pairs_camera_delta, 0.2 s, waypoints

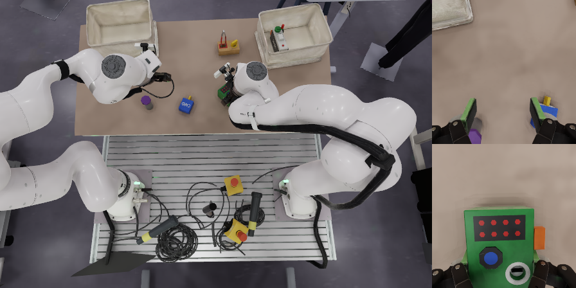R 71 -210 1153, -17 9 98, 75 -64 18, 71. L -241 -273 1068, 17 -13 98, 98 7 -16, 74. Camera 1069, -1 -28 -96

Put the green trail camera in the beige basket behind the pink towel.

R: position x=+1 y=-12 z=-28 rotation rx=+0.0 ry=+0.1 rz=+0.2 grip=-41 | L: position x=+0 y=+0 z=+0 rotation rx=+0.1 ry=+0.1 rz=+0.1 grip=+1
